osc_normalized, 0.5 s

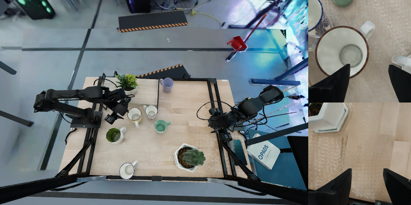R -83 -314 187, -18 32 -93, 98 14 -13, 36. L -1 205 171, -19 -41 -89, -85 53 -6, 45. Camera -253 20 932, 41 0 -91, 2 -100 0

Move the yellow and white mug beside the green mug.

[-0.001, 0.001, -0.002, -0.007, -0.002, -0.003, 0.09, -0.021, -0.051, -0.103, 0.000, 0.000, 0.000, -0.11]
